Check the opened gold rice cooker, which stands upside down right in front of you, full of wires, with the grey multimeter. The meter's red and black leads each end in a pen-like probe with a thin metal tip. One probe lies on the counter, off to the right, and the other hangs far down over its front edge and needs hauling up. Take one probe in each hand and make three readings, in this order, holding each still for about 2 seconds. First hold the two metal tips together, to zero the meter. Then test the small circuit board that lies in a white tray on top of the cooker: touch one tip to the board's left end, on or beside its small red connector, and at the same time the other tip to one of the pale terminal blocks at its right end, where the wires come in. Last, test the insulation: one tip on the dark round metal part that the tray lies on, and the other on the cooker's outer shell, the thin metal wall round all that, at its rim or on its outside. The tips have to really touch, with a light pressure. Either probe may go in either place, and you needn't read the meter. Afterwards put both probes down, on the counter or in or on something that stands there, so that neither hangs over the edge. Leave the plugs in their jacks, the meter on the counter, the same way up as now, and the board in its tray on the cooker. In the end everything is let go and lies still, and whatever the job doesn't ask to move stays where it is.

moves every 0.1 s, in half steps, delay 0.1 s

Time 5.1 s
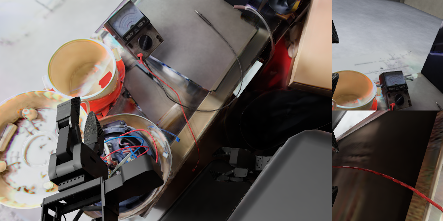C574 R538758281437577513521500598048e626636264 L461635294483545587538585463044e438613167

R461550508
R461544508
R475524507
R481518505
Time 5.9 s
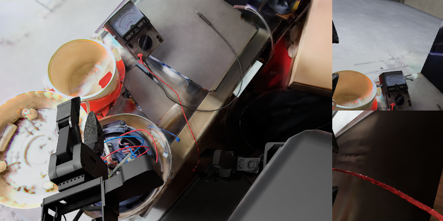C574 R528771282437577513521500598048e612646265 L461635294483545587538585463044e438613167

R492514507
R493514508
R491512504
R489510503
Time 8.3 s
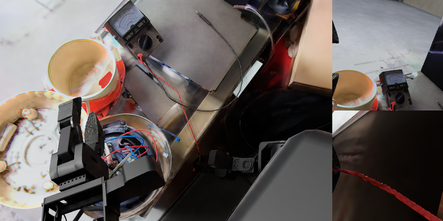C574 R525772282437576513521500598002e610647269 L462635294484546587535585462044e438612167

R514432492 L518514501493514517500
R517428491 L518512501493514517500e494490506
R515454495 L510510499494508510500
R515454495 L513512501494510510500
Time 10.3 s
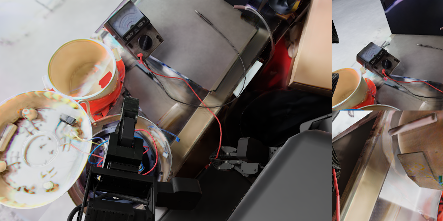C574 R532712280436576513519500598002e644614281 L481645296495559580471576442044e433605179

R506442517499492502499 L514510504495514516500e499500513
R502428524501490503499 L520512505493516517500e498500515
R505458512500494500499 L510506503497508510500
R504458514502494501499 L511502504497510510500
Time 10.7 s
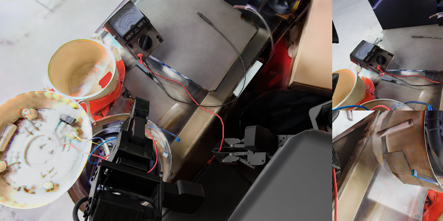C574 R533701283434575509514500599002e647605288 L484647297496562578458570442044e432604182

R504446521500492500499 L512508503495514513500
R500432528502490501499 L513508505495518516500
R502458517502494501499 L508506502497510510500
R503460515500488500499 L507504504497510510500
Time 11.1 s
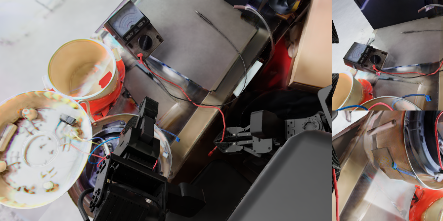C574 R532690287433574506509500600002e648596293 L487649297499564577447564445044e432602184

R501446522499482502499 L514510504496516514500
R497434533503480502499 L513510505495516516500
R501462522502490501499 L508506502497510510500
R499460525502488501499 L510504503497510510500
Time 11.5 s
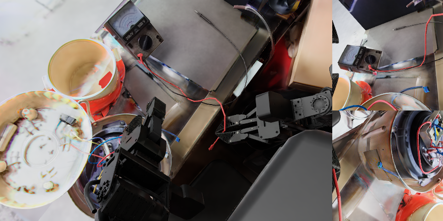C574 R532680291432573498498501600002e649588295 L489651298500566575436558449044e431600187

R497446529499482502499e505468496 L512510503495516513500
R494434543502480504499e505468496 L514510504495518516500
R497460529503488502499 L506504506498510511500
R490462533505486503499 L509506505497510510500
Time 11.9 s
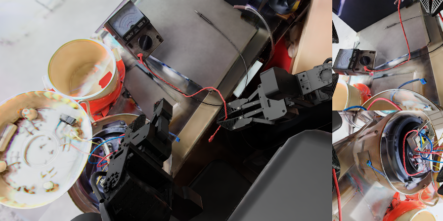C574 R531670296432572489485501599002e650583294 L492652298502569573427550454044e430597191

R485450533501478503499 L511510504494516515500
R481442549502478504499 L513510505494518518500
R467448550503480502499 L513510505495516516500
R457456551506484501499 L513512505495518516500
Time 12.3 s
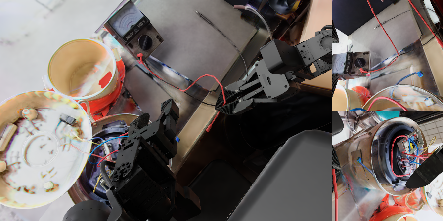C574 R528660302433571478471503596002e649583298 L495655299503572570417541461044e430595196

R450456547505482503499 L513512505495518516500
R469472530503490502499 L504506505497510510500
R464480530503492502499 L507508504497510510500
R452480532500488500499 L510512503494516515500
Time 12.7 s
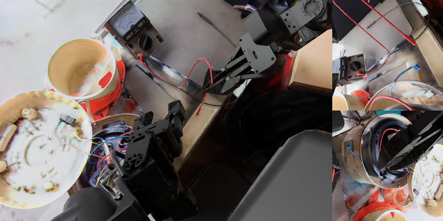C574 R520653309435571473462501593002e642583310 L497657300503574567410532469044e431592201

R445476540503486499499 L511512504494518518500
R453480533504488500499 L511512509495520520500
R463486525502490501499 L517520507491524523500
R479490513 L524536514491522520500
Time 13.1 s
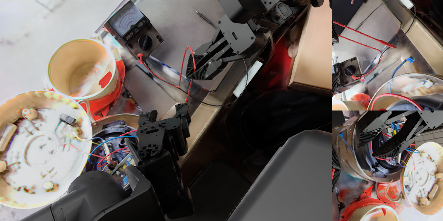C574 R511650315437571468455500589002e633582322 L500660301503577563403519482044e432589209

R493496505 L531550522491520516500e527510562
L531550518491516511500e526516552
L528544516493512508500
L520542514494510506500
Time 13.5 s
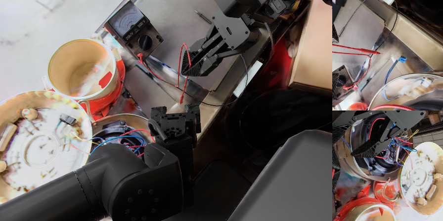C574 R510649316438571467453500588002e631581324 L506669304502581558400507494044e437589220

L516540512494508506500
L513532510494506506500
L512526507497506505500
L509520505498504503500e509520508
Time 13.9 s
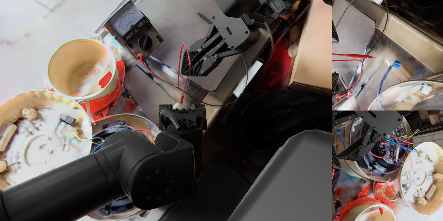C574 R510649316438571467453500588002e631581324 L509676307502583555400503499044e441590227

L506518501497504501500e506524501
L507514504497502501500
L506512506497502501500
L509512505499504502500
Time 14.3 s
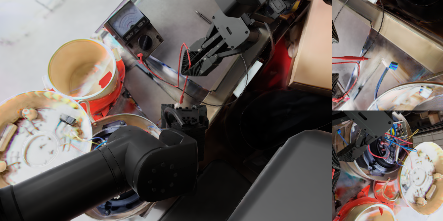C574 R510649316438571467453500588002e631581324 L511679308502584554400501502044e443594228

L505514503
L505512499e504520498
L501506498e502518497
hold
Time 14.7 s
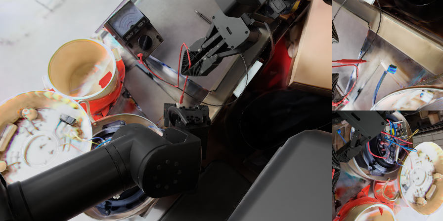C574 R510649316437571467453500588002e631581324 L512681309502584554400500504044e444595230

hold
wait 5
L499512509497500501490
L499524518497500501490
L501536526500502500492
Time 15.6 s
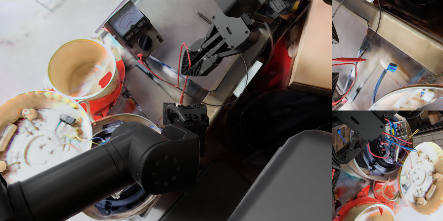C574 R510649316437571467453500588002e631581324 L511683310502585553400500503039e445597230

L498544527e518534508
L499540522e518538506
L505522512
L507516511
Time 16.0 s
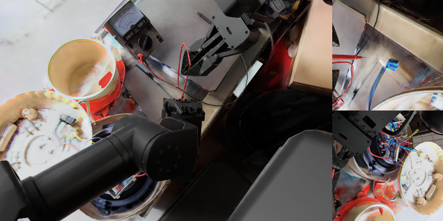C574 R510649316437571467453500588002e631581324 L510690315502585553400500504034e448601231

L504518514
L503520511
L502516508e511526497
L504514509e509528496
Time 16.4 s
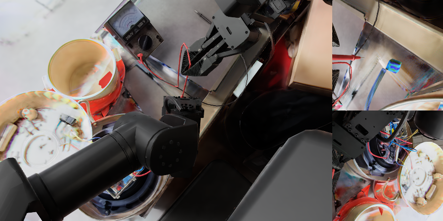C574 R510649316437571467453500588002e631581324 L510693318502585553400499504034e450604232

L504514509
L502512508
L505510507
L504508505
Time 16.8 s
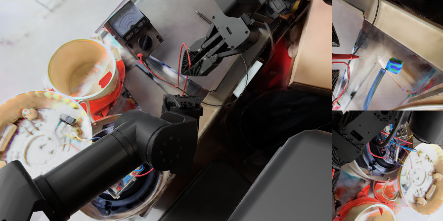C574 R510649316437571467453500588002e631581324 L510696319502585553400500503034e451607232

L504504500e505516496
L504502500e503516495
hold
hold
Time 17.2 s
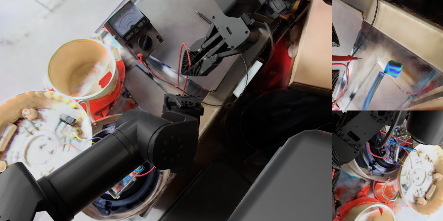C574 R510649316437571467453500588002e631581324 L511697320502585553400500504034e452609232

hold
hold
L500498500500500500467
L500498500500500500467
L500500500500500500477
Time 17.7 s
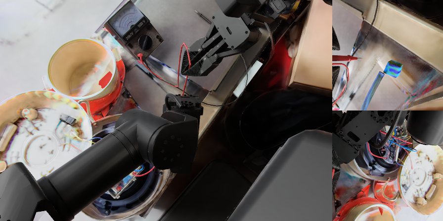C574 R510649316437571467453500588002e631581324 L511697320502585553400500504016e452609232

L500500500500500500493
L500500500500500500493
L500500500500500500493
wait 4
R515496511500506500537
R528490523502512501537
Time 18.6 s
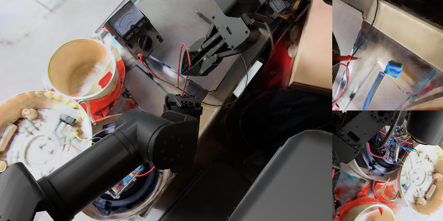C574 R510649316437571467454500589005e632581323 L511697320502585553400500504009e452609232

R543488538502522501530
R552490546502526501512
R555490548502526501500 Le502516492
R551506552501528503500 Le503518490
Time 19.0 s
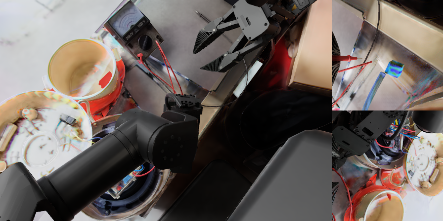C574 R518647324433570477466499594037e640583313 L510696320502585553400500504009e452609232

R546522556499532506500
R531520534498522503500
R527524529497524505500 L498480499
R526530538497530512500 L497460498
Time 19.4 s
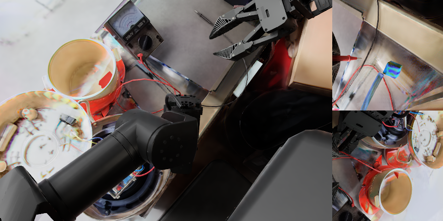C574 R525649333427568490484497599037e646586303 L511696319502585553400500504009e452611231

R531538539494530510500 L497438501
R528536535493528508500 L495428501e486486492
R522532534495524509500 L495422501e486484492
R516522521497516505500 L499450502
